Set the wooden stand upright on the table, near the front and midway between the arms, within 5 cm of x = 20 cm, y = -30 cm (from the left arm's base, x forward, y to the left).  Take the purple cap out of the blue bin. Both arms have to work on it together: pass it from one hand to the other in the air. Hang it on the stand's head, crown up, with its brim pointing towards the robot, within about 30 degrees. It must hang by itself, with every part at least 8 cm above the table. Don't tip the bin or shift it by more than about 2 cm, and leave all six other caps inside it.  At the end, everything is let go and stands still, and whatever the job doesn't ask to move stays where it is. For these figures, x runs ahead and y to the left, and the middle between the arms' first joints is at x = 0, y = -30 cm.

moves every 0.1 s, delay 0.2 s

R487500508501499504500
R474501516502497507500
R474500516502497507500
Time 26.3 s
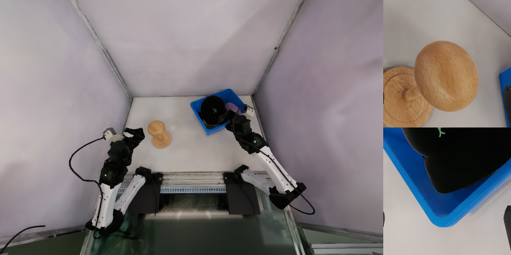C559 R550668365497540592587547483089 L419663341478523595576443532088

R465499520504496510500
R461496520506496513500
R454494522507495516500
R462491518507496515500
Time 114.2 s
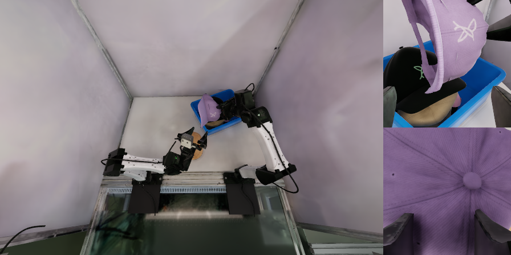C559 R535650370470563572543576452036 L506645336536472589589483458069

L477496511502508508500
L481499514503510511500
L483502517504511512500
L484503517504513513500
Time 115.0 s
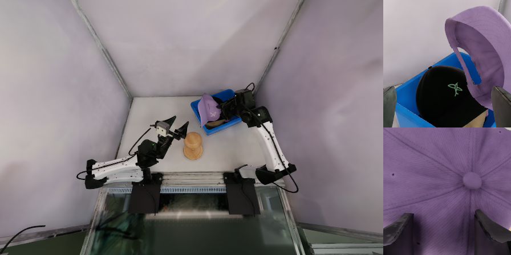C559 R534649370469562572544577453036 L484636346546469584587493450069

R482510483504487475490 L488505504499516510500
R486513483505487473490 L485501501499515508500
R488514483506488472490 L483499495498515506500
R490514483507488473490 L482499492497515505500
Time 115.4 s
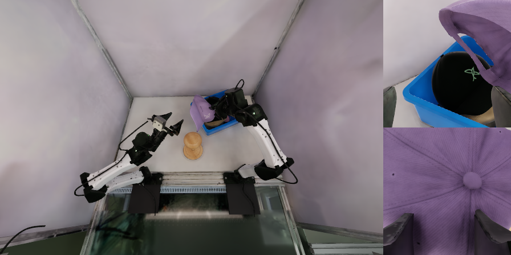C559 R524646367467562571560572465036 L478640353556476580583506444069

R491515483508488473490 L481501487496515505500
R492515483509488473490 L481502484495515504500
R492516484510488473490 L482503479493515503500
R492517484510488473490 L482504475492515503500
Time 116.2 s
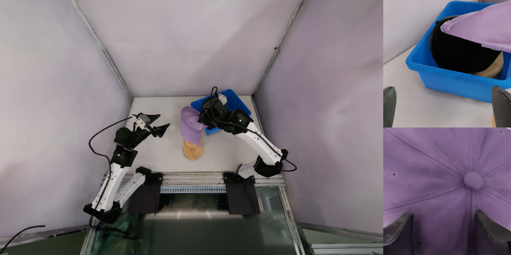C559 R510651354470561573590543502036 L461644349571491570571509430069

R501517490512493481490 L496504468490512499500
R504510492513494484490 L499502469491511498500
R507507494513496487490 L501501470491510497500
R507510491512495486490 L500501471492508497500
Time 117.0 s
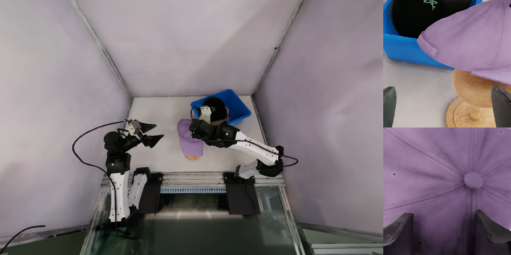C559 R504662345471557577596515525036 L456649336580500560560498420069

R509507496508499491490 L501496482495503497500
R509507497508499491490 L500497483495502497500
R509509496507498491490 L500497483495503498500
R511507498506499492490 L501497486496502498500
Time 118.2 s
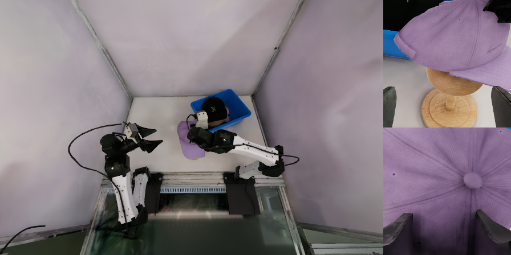C559 R504664342472552581595505530037 L456648330583501555555492417069

R504501500
R502502500
R501503499
R500503499
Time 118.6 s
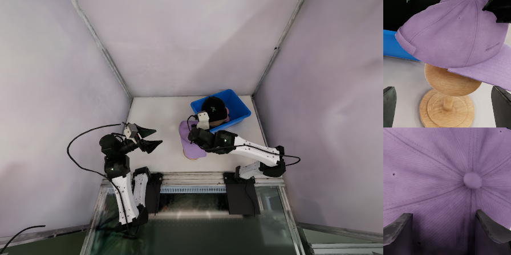C559 R505664343473551582596503529037 L456648329583501556555491417069

R500502499
R500502499
R499502499
hold
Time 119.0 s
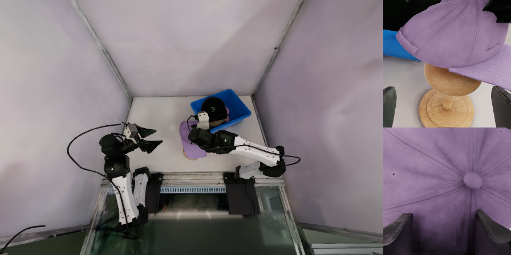C559 R506664343474551582596502529037 L456648329583501556555491417069

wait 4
R499509498
R499518497
R498525495
R497523496501501505490
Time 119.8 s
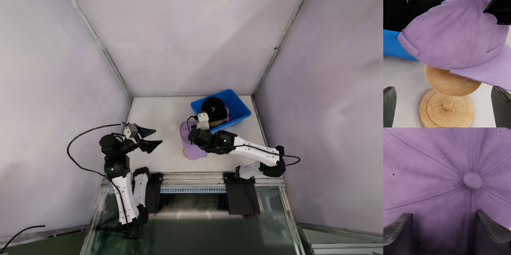C559 R506667342475552581596500530037 L456648329583501556555491417069

R493518497501501508490
R492515499502502510490
R489512502502502510490
R487510503503502509490
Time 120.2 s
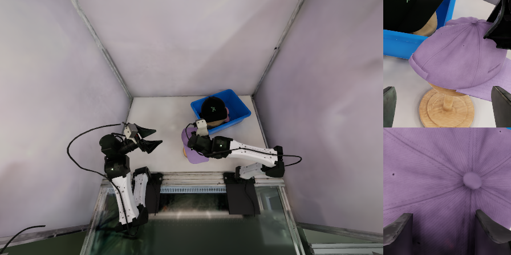C559 R507679340476555580595497531037 L456648329583501556555491417069

R488503504503502508490
R488500505503502508490
R490502506502502507490
R491504506502502506490
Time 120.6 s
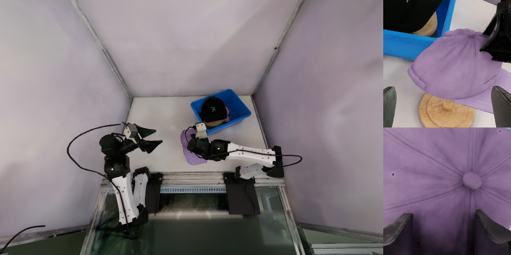C559 R506683340475554580595499531037 L456648329583501556555491417069

R493504506501502504490
R494505505500501503490
R495507505
R495510505
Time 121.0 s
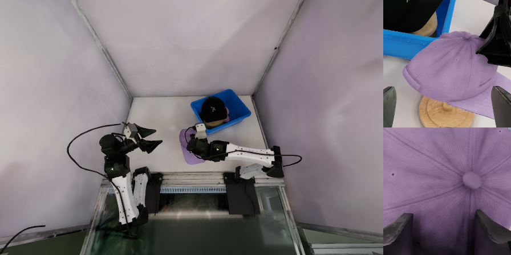C559 R504684340474552582595501530036 L456648329583501556555490417069

R495512505
R495511503
R496510501497499501490
R496510500497499501490
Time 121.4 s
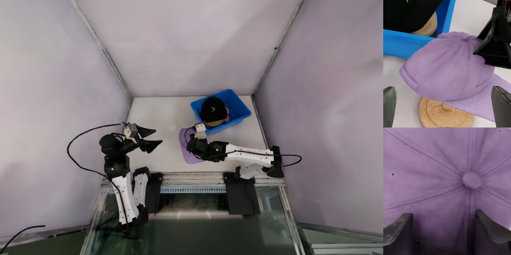C559 R503685341474549583596502529036 L456648329583501556555490417069

R496509500496499501490
R496509500496499501490
R497509500496498500490
R497509499496498500490
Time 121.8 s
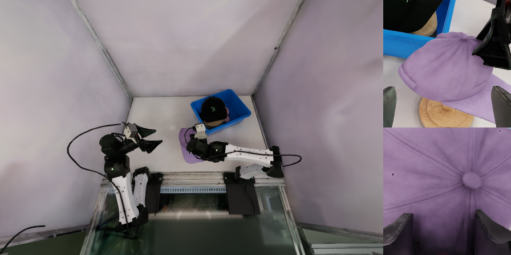C559 R503685342474549583596502529036 L456648329583501556555490417069

R497508499497498500490
R498508497497498499490
R498507497497498499490
R498507497497498499490
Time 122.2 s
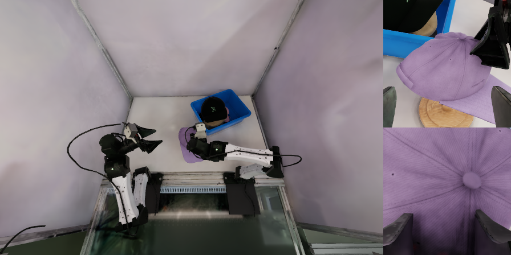C559 R503685343474549583596504528036 L456648329583501556555490417069

R499507497497498499490
R499507496498498499490
R499507496498498498490
R499506496498498498490
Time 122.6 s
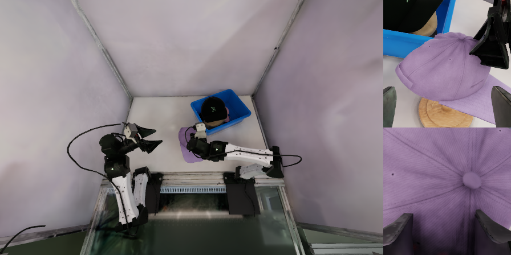C559 R503685343473549583596504528036 L456648329583501556555490417069

R499506496498499498490
R499506497498499498490
R499506497498499498490
R500506498498499498490
R500506497498499498490
R500506497498499498490
R499506497498499498490
R500506498
R500506498
R500505498
R500505498
R500505498
R500505498
R500505498498499498516
R500505498498499498516
R500505497498499498515
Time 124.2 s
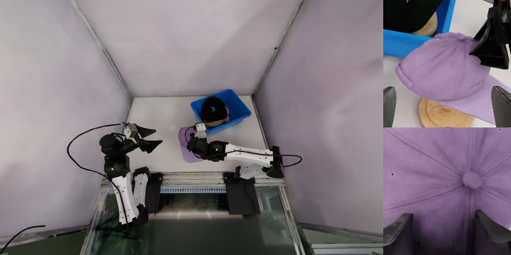C559 R503686343473549583596504528036 L456648329583501556555490417069

R501503498
R502502499
R502502499
R503501499
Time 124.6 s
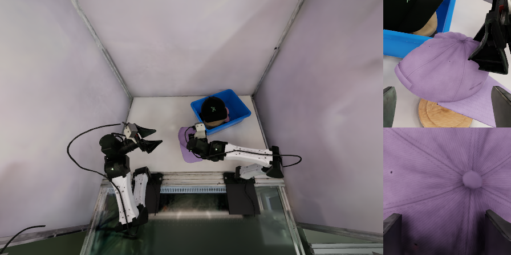C559 R502687342472550582596505529050 L456648329583501556555490417069

R503501500
R503500500
R504490496501499502500
R504480493502498506500
R505469490503497510500
R507460488504497513500
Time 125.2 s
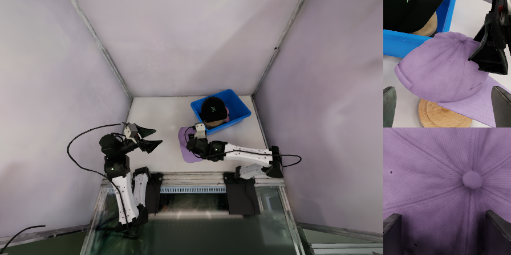C559 R502687342472551581595506529050 L456648329583501556555490417069

R509449492506498517500
R511440497508500521500
R521441504508502519500
R531445510508503516500
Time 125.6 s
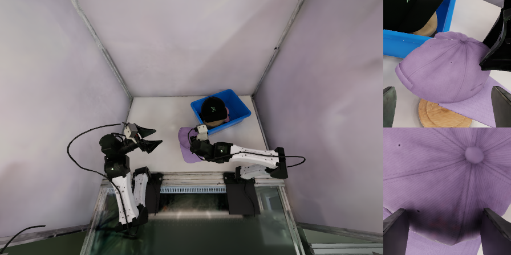C559 R505683336464552577593511536050 L456648329583501556555490417069

R532452513507503512500
R536458514507504510500
R535463513507504508500
R533466511507503507500
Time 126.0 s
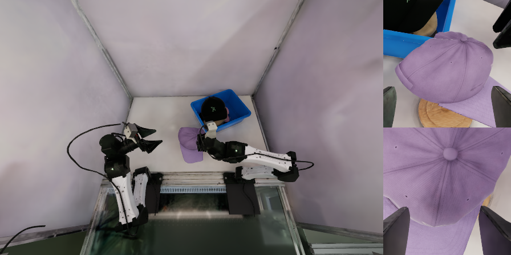C559 R513675336459549577591518537050 L456648329583501556555491417069

R531467511508503507500
R523470510508503507500
R519472509508503506500
R516474508508503506500
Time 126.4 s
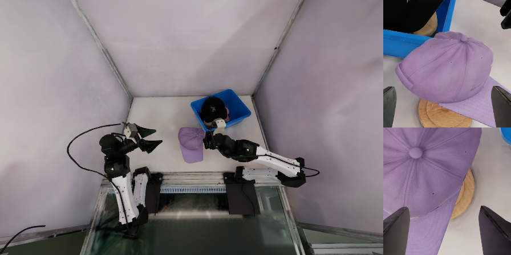C559 R521672337458549576591520537050 L456648329583501556555491417069

R516474509508504506500
R516473509509504507500
R515473510509505508500
R515472510509505508500
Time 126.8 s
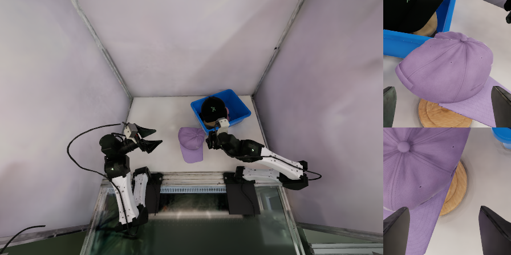C559 R525672337458551575591519538050 L456648329583501556555491417069

R515473510509505507500
R513474509509505507500
R510474510509505507500
R507475510509505507500
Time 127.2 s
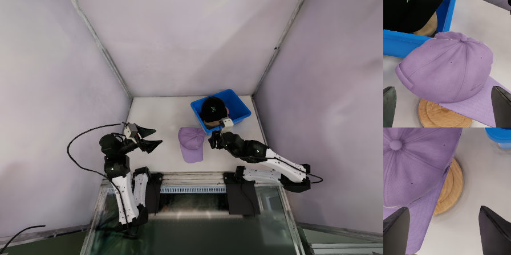C559 R528670337457549576590520538050 L456648329583501556555491417069

R506475510509505507500
R506474511509505508500
R506474511509505508500
R505475510509505508500
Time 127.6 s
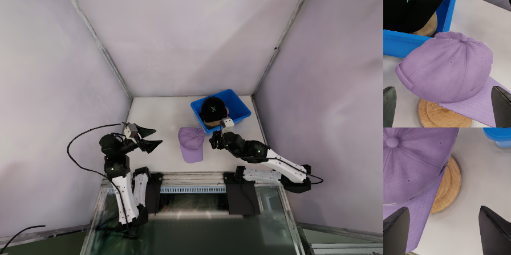C559 R529670336457549576590519538050 L456648329583501556555491417069

R501478509508504507500
R499482508506503506500
R498488506504502504500
R498492503502501503500
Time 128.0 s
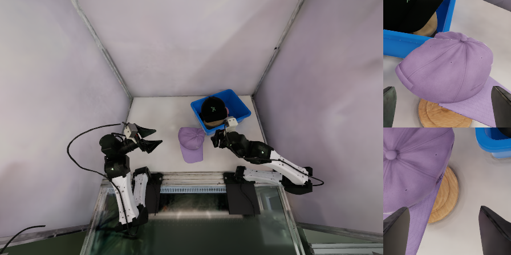C559 R530666338457544579590521537050 L456648329583501556555491417069

R499495501
R499497500
hold
hold
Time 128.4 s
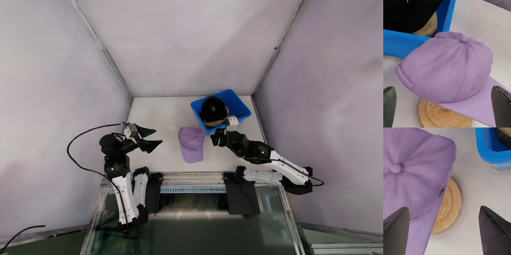C559 R530664339458540581590523536050 L456648329583501556555491417069

hold
hold
R500502499
R500502499
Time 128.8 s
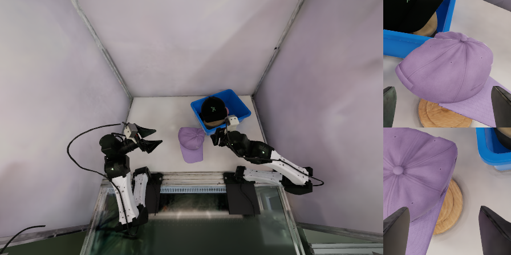C559 R530663339457540581590523536050 L456648329583501556555491417069

R500502499
R500502499
R500502499
R500502499
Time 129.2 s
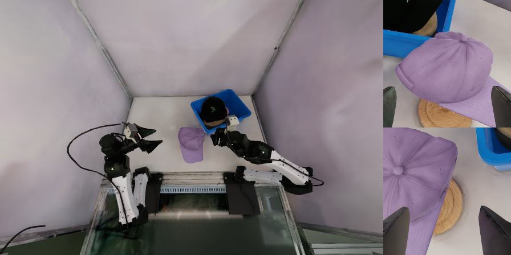C559 R530663339457540581590523536050 L456648329583501556555491417069

hold
R500502499
R500502499
R500502499
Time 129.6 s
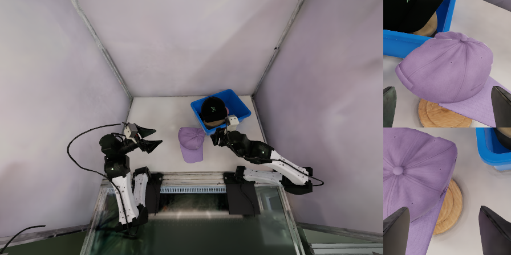C559 R530663339457540581590523536050 L456648329583501556555491417069

hold
hold
hold
hold
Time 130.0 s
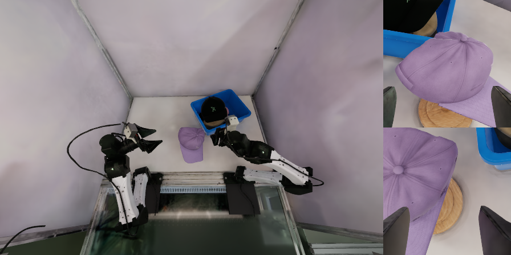C559 R530664339457540581590523536050 L456648329583501556555491417069

done
